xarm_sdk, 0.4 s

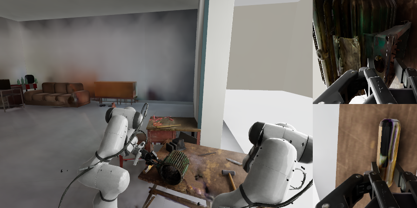R 587 -443 24, 2 -1 -100, -12 99 -1, 28. L 570 272 96, 13 -90 -41, 2 42 -91, 37. Camera -499 -203 840, 89 41 -22, 42 -91 0
right.set_servo_cartesian([586.8, -442.9, 24.2, -179.5, 0.9, -173.0])
right.set_gripper_position(271)
left.set_servo_cartesian([569.8, 272.3, 95.8, -114.5, 4.2, -173.8])
left.set_gripper_position(359)

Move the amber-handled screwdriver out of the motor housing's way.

right.set_servo_cartesian([594.4, -444.0, 24.1, -179.6, 1.0, -172.2])
right.set_gripper_position(3)
left.set_servo_cartesian([569.7, 272.2, 95.7, -114.5, 4.2, -173.8])
left.set_gripper_position(361)
